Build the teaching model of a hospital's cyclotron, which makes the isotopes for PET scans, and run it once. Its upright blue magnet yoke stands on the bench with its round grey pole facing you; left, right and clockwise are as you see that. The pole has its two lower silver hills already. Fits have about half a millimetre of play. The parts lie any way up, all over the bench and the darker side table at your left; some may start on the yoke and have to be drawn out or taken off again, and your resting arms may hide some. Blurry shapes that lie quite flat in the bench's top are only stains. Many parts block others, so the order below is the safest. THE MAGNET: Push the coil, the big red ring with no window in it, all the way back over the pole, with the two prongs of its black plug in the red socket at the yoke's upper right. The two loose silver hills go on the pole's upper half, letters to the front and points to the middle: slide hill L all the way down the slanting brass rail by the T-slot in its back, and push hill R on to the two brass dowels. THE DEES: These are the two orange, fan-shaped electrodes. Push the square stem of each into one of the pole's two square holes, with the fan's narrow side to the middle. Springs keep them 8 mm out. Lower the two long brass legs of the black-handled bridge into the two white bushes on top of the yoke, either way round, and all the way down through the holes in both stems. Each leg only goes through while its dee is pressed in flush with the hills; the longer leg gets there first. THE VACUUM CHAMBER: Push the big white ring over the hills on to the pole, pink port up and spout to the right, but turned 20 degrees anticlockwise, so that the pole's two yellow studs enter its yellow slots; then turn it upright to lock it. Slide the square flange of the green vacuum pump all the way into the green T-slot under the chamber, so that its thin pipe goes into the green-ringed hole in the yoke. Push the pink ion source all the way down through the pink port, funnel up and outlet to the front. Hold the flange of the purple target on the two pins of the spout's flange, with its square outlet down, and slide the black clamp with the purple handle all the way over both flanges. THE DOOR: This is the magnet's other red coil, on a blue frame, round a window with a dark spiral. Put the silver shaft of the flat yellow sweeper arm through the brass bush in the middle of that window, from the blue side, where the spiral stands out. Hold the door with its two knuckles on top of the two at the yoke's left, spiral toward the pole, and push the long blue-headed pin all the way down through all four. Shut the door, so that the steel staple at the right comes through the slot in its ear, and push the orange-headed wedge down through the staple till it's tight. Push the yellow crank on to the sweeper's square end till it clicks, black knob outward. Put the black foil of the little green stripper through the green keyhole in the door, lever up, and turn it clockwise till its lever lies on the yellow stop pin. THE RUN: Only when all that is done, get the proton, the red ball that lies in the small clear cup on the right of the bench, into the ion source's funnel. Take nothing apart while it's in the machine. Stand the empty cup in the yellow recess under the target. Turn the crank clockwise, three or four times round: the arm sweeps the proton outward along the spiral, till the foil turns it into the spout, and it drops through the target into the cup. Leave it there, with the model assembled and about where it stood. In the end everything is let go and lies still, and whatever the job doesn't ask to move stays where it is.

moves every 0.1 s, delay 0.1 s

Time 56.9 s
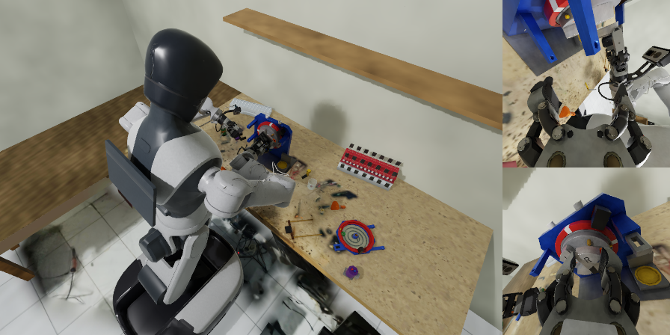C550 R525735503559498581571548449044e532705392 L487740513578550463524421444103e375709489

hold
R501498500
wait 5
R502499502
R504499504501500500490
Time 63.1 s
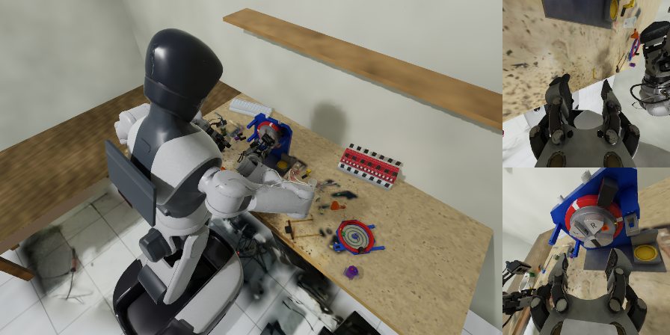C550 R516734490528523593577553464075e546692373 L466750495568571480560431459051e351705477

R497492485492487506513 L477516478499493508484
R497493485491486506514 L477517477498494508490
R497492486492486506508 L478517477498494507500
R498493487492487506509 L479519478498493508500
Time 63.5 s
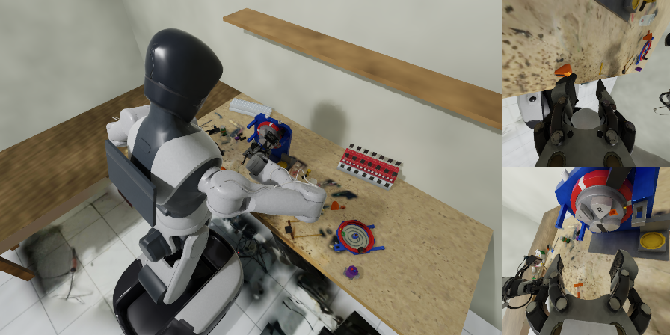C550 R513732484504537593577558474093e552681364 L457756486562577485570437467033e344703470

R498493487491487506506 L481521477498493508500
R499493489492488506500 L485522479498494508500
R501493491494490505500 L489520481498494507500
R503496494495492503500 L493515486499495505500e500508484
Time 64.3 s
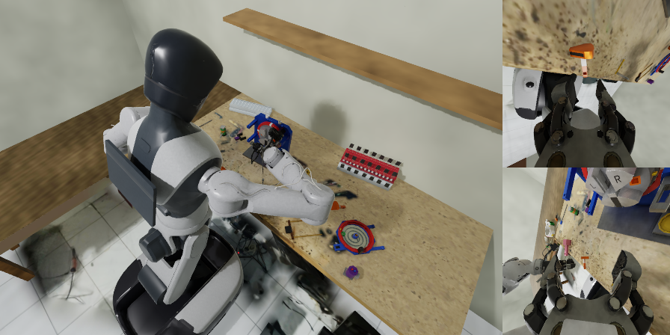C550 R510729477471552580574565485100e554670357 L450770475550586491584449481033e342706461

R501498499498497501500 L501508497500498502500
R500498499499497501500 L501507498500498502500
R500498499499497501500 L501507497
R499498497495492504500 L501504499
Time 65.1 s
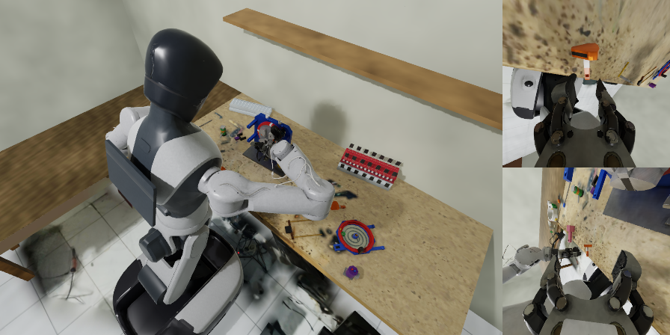C550 R509728475454557568571570490100e554668359 L450773473548587492586451483033e344708459

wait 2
L504507500500499501500
L508514499
L507510498
L506509498
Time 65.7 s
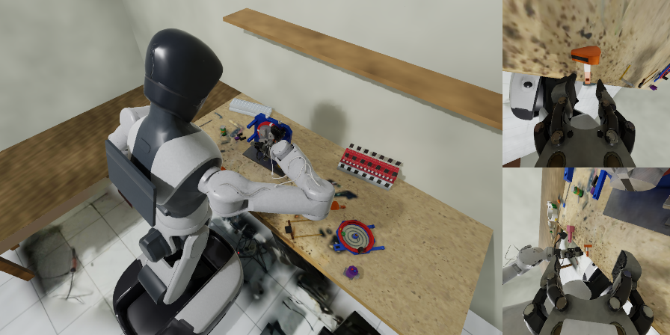C550 R509728475454557568571570490100e554668359 L452777473547588492586452484033e347711459

L507510499
L506510499
L504505500500499500500
L503505500e505506493
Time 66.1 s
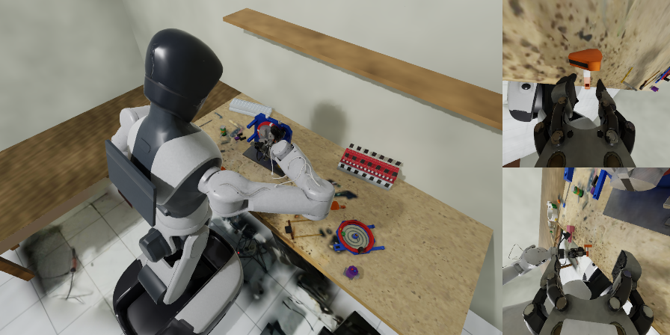C550 R509728475454557568571570490100e554668359 L454780473547588492586452484033e349713458

L504506499e505506493
L504506499
L504506499
L504506499
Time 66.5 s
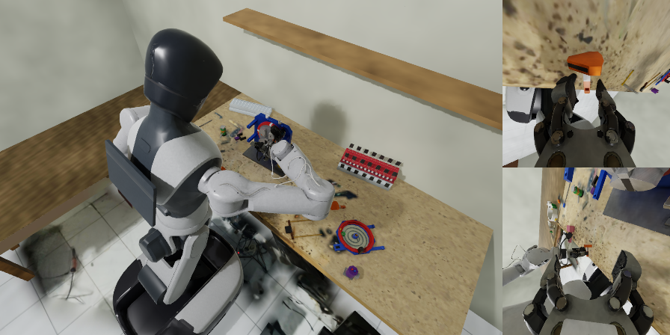C550 R509728475454557568571570490100e554668359 L456783473547588493587452485033e351715457

L503505499
L501502500500500500467
L501500500500500500467
L501500500500500500481
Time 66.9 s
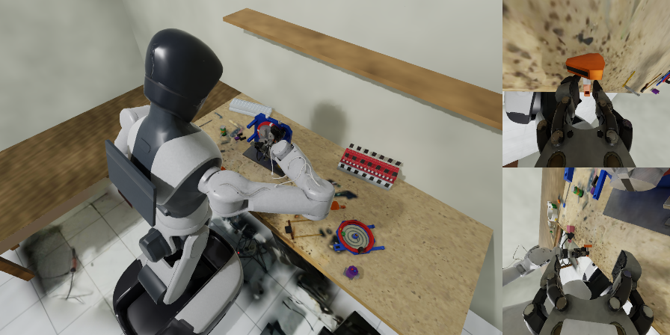C550 R509728475454557568571570490100e554668359 L457784472547588493587452485016e352716456

L500500500500500500488
L500500500500500500488
L500500500500500500488
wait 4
R495503494495501506476 L500485500
R491507488491501512476 L500471500
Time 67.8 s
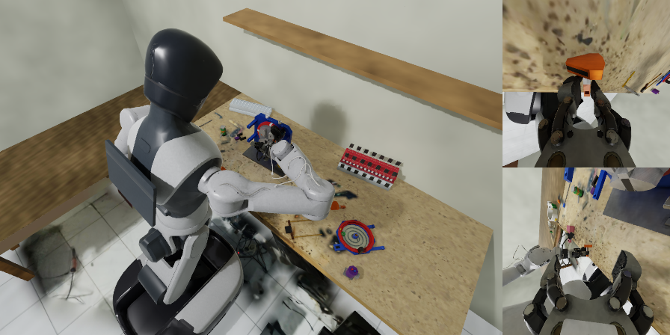C550 R509728474453557568570571489096e554668359 L457784472547588493587453485012e352715457

R493508484490501513476 L502466501502504498490
R497507482490502513488 L501469500503507498490
R500504489494502508494 L504475502506512497490
R502503497 L508479503509516496490e500493517
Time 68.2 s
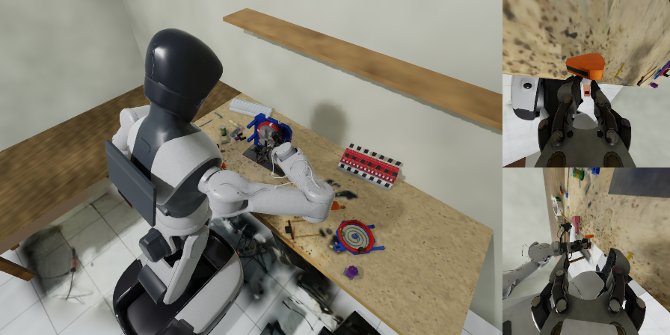C550 R506730468444556561556580478068e554669358 L457772472548588492585452477012e350712461

L510483504510517496490e503495516
L512484503509516496490
L513486505510516496490
L514487505510517496490
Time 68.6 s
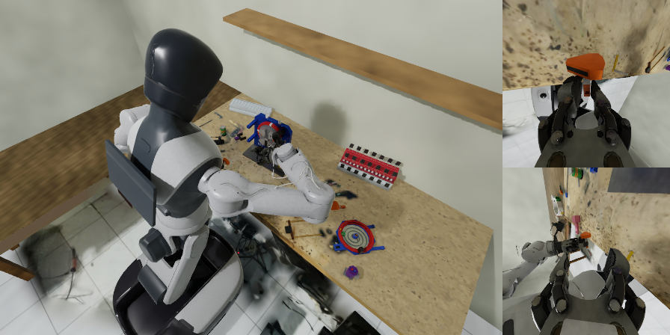C550 R506730468444556561555580477068e554669357 L461765474551586492573452452012e351710469

L514488505509517496490
L515488506509517496490
L515489506510516497490
L515490507510516497490
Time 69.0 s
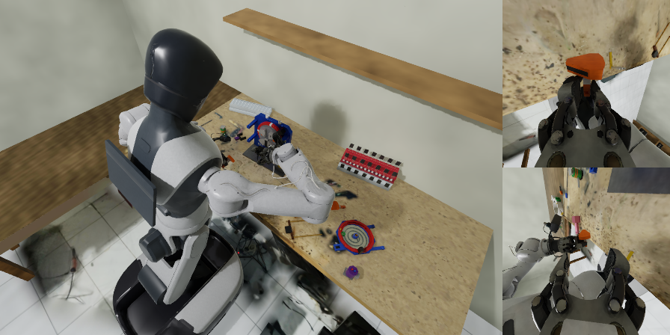C550 R506730468444556561555580477068e554669357 L467760475553584490555457429012e354708478

L516490506509517496490
L516491507509516496490e513501511
L516491507510516496490e514502509
L517491505509516496490
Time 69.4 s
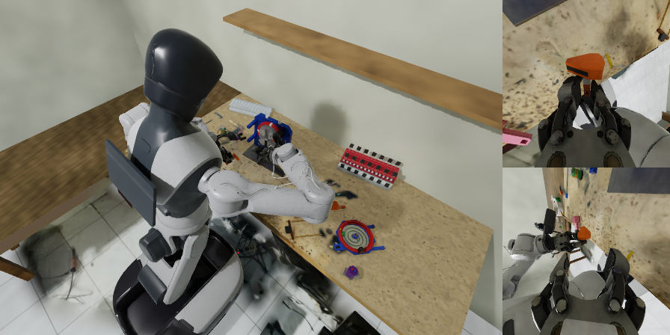C550 R506730468444556561555580477068e554669357 L473756477555583488533465412012e360707483

L517491506509516496490
L516492506509516496490
L516492506509516496490
L516492506509516497490
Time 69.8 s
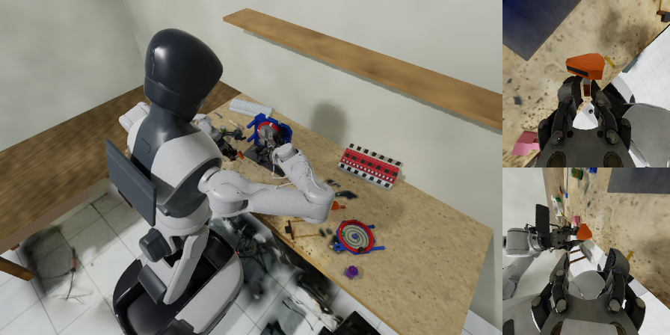C550 R506730468444556561555580477068e554669357 L479753479557581485509476403012e366707488

L517493506510516497490
L517493506510516496490
L515493505509516496490
L515493505509516496490
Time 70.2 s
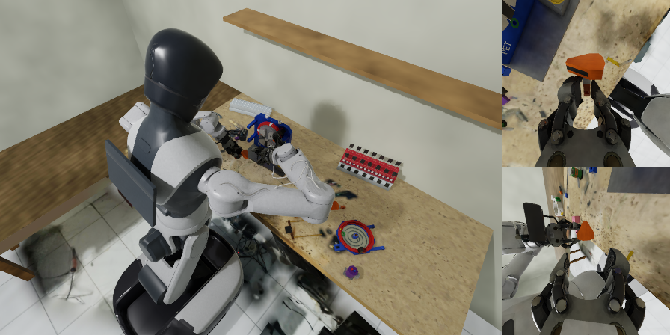C550 R506731468444556561555580477068e554669357 L486750481557581483484490402012e372706492

L510496503505509497490
L509496503504508498490
L508497503506512498490
L509496504506510497490
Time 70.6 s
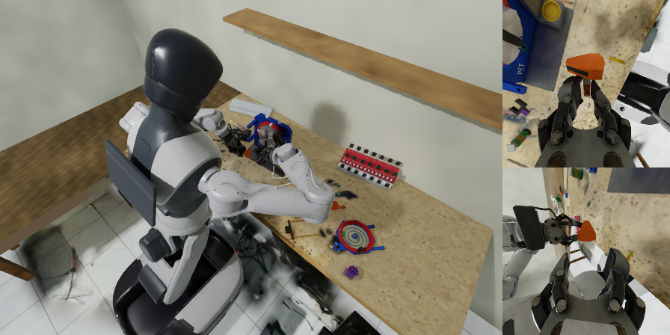C550 R506731468444556561555580477068e554669357 L490749482557580480466500406012e376705494

L508497503505508497490
L507497502505510498490
L507497502506510498490
L506498502504506498490
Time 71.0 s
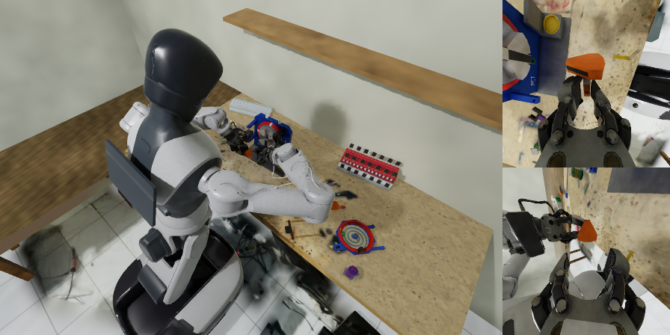C550 R506731468444556561555580477068e554669357 L492748484556580478453509412012e379704496

L504498500505509498490
L505498501508515497490
L504498501505509497490
L502499501
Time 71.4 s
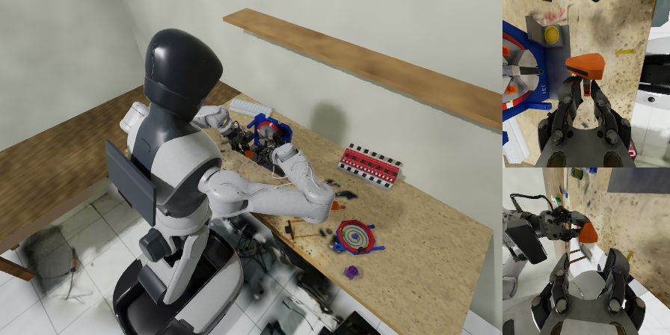C550 R506731468444556561555580477068e554669357 L494747484556580477441518421012e382703497

hold
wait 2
R496504504
R492509509
R489511511
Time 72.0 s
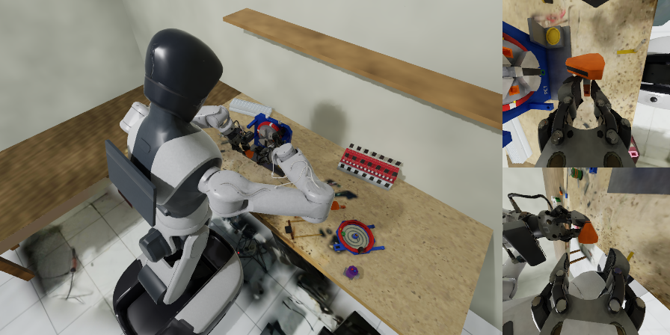C550 R506732469444556561555580477068e554670359 L495747484556579477441519422012e382703497

R488511511
R492507506
R493506505
R494507507
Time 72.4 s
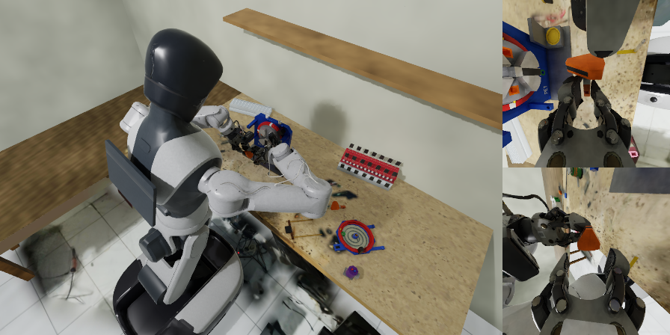C550 R502735473444556561555580477068e554672364 L495747484556579477441519422012e382703497

R493507507
R496504504
R497503503
R497504504
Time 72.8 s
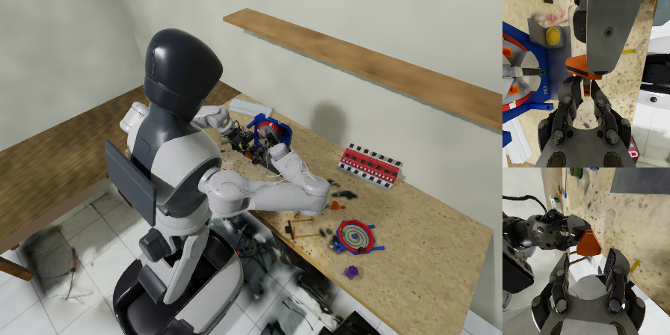C550 R500737475444556561555580477068e553673367 L495747484556579477441519422012e382703497

R496505504
R496504504
R496504504
R498503503
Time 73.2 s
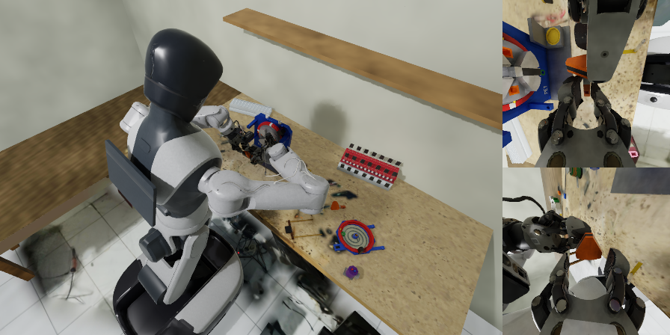C550 R498739476444556561555580477068e553674368 L495747484556579477441519422012e382703497

R499502502501500500460
R500500501501500500460
R500500500500500500460
R500499501500500500460
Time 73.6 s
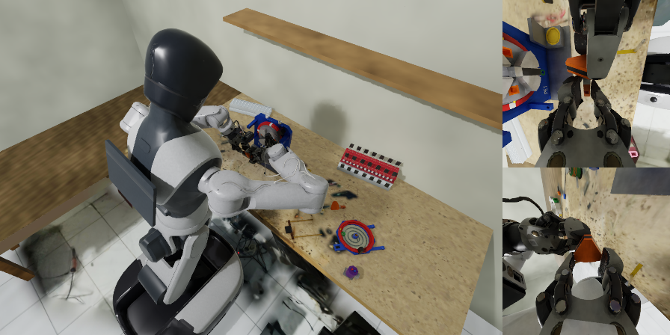C550 R498740477444556561555580477048e553675369 L494747484556579477441519422012e382703497

R500499501500500500460
R500499500500500500460
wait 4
L500500500500500500514
L500500500500500500511
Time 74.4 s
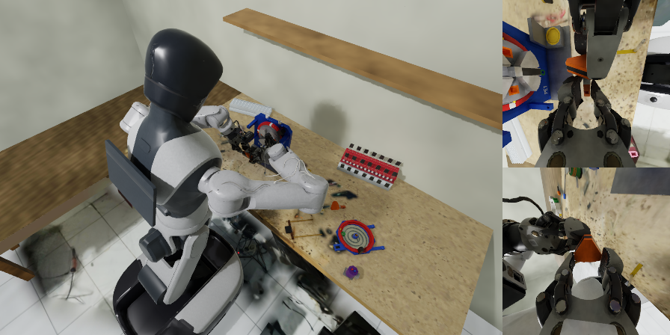C550 R498740477444556561555580477048e553675369 L494747484556579477441519422013e382703497

L500500500500500500508
hold
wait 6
L492489504
L485478507
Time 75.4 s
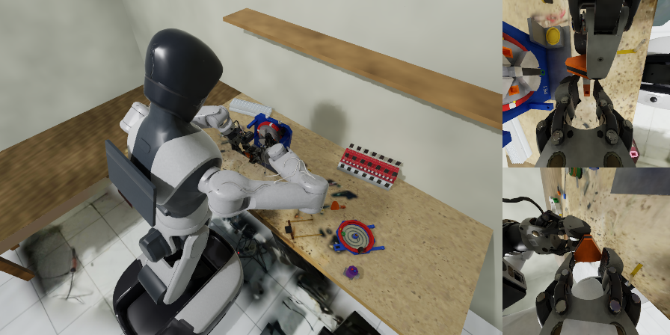C550 R498740477444556561555580477048e553674369 L494747484556579477441519422022e382703497

R500500503504508501490 L482476513499500498512
R500501505507515503490 L482478514498501496512
R498505503507516504490 L485496521498499492519
R498505505507517504490 L490512526497498487513
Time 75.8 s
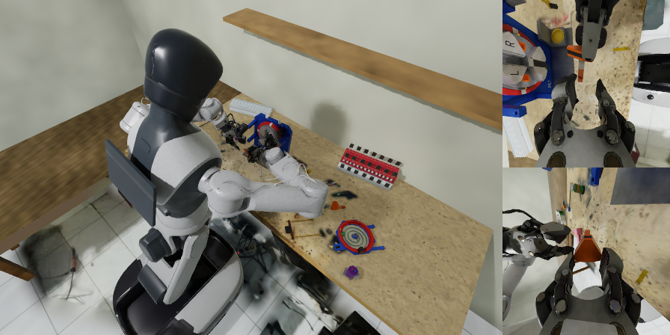C550 R499739479453550572550583476048e553677366 L488738489560575474441520422035e373697499

R497504507507517504490 L490522529496496488531
R496505508507516505490 L492521530497495488525e480496494
R496506510507516505490 L494517530498495487527e485495496
R494506510507516505490 L493518532499496487515
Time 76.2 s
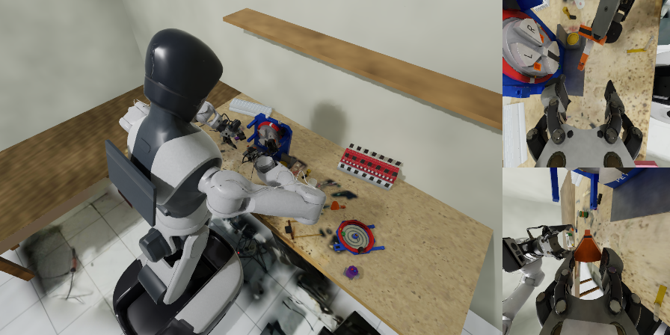C550 R500740483472539588539588474048e551684364 L486743500576559474450529418070e364697495

R493505511507516504490 L496516532499496486520
R494506512507516504490 L497514533499495485513
R494505513508516504490 L499513531498495484514
R496507513508516504490 L499514531498495484508
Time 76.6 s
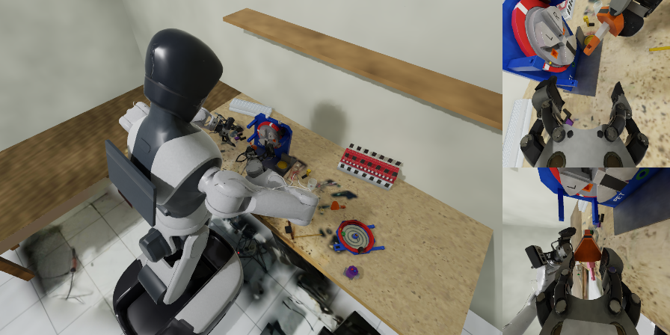C550 R501741488494527596528593476048e546694368 L485748513589539478463538415093e363700493

R495507514507516505490 L501517525499498485505
R496507514507516504490 L503519519499500485500
R496505515508516504490 L503512511499500491500
R496506515508516504490 L501507504
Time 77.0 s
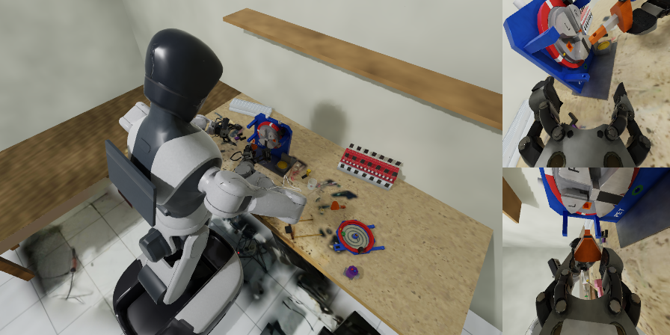C550 R502742493518515597518597481048e538705375 L485754521596518479474543414099e371706491

R496506516507516504490 L501499502
R497506516507516504490
R499504516508516504490
R499504513506513503490
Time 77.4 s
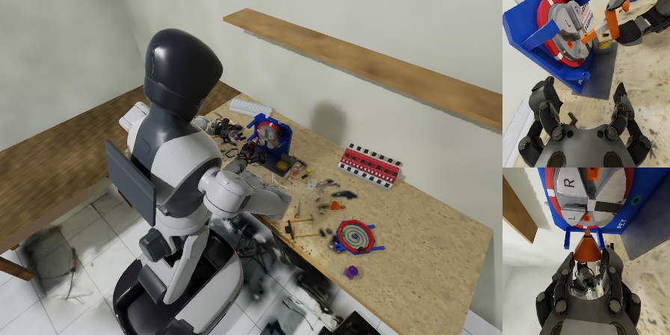C550 R503744499541506591509599489048e526714384 L485755522596517480474543414099e372707491

R498503511504510502490
R499502509504508502490
R500502507504507502490
R501502506503507501490
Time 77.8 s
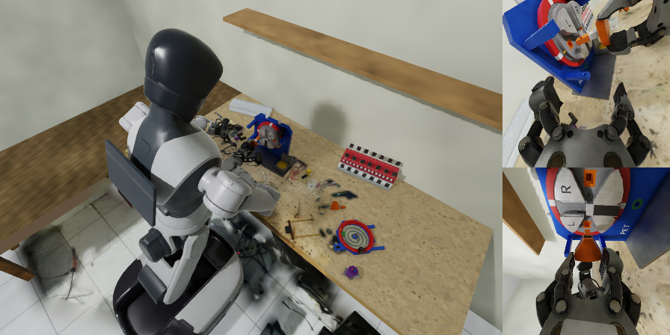C550 R504744503554501584505600495048e516718391 L485755522596517480474543414099e372707491

R501501506503506501490
R500501507503506502490
R500501505502505501490e482508501
R498500502e488507497
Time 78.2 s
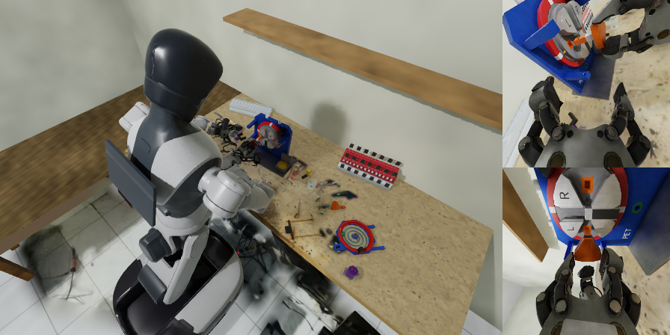C550 R505744505561498579503600500048e510720394 L485755522596517480474544414099e372707491

R498504499
R499503499
R499501500
hold
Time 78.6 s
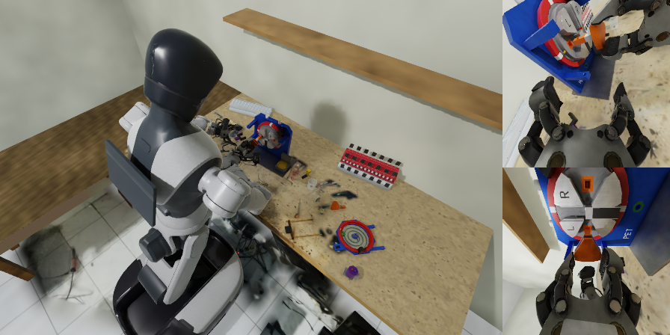C550 R505745505562499578502600500048e507721394 L485755522596517480474544414099e372707491

hold
R501500503
R503500505
R503499504
R504498505
R504499506
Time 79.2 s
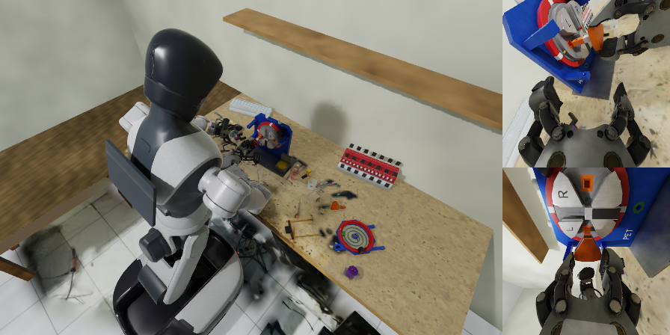C550 R506745507562499578503600499047e507721394 L485755522596517480474543414099e372707491

R503498504e497503497
R502498502e496504495
R501502501
hold
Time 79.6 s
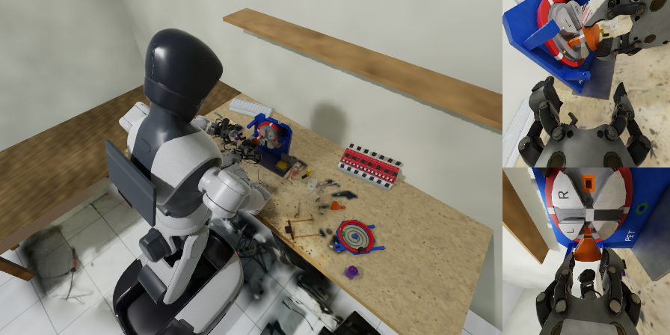C550 R507745508562498578503600500047e506722394 L485755522596517480474543414099e372707491

R500500501
hold
R501500501
R502500502
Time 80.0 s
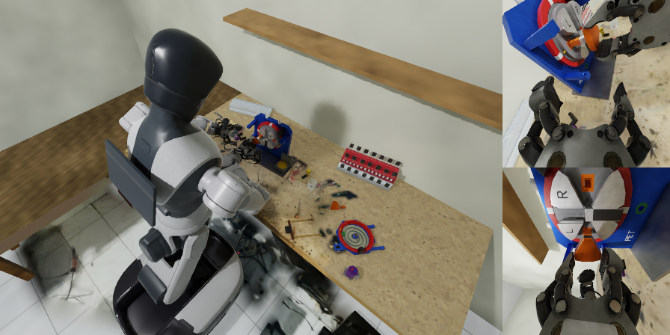C550 R507745508562499578503600500048e506722394 L485755522596517480474543414099e372707491

R502499503
R502499502e498502497
Re498503496
hold
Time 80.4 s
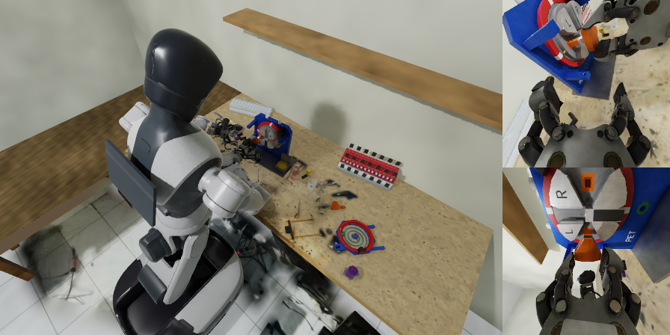C550 R507745509562498578503600500048e505722394 L485755522596517480474543414099e372707491

hold
hold
R504500505
R508500511
R507499508
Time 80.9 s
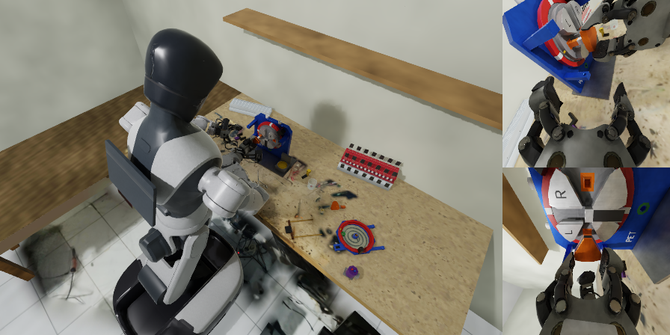C550 R508745511562499578503600500048e505722395 L485755522596517480474543414099e372707491

R506499507500500501490
R506500508
R507500508
R504500505
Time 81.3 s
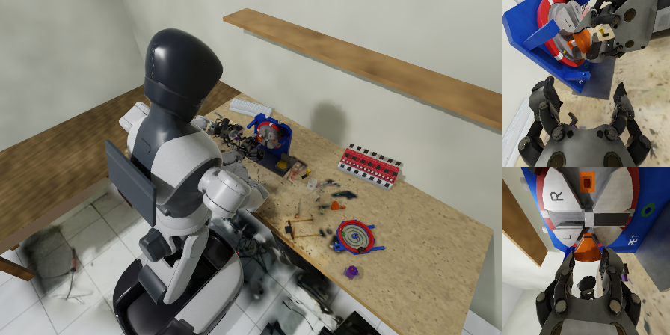C550 R511745514562499578502600500048e504721397 L485755522596517480474543414099e372707491

R503500504
R504500505
R505500506
R505500506
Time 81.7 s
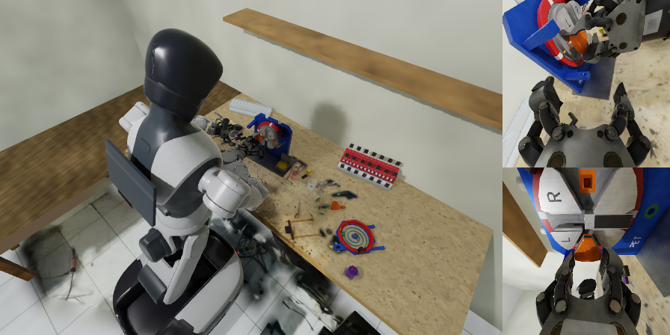C550 R512745516562499578502600500048e504720398 L485755522596517480474543414099e372707491

R504500505
R502500503
hold
hold
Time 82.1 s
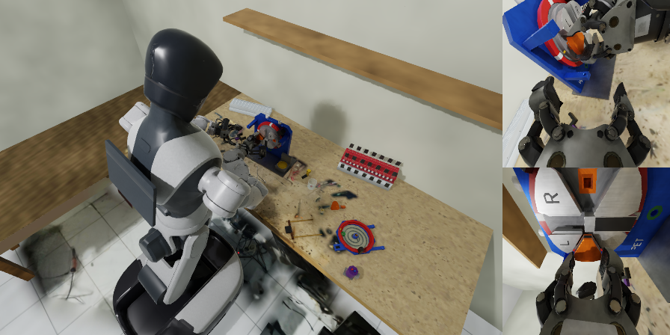C550 R513745517562499578502600500048e503720399 L485755522596517480474543414099e372707491

hold
R500500500500499500514
R500500500500499500511
R501500500500500500509
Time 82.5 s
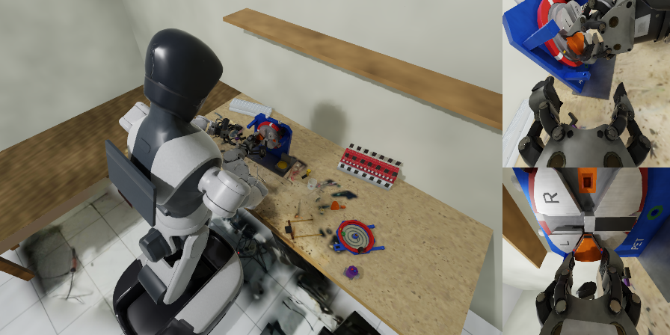C550 R513745517562499579502600500052e503720399 L485755522596517480474543414099e372707491

hold
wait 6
R491499488
R482499476
R478504469498501501500
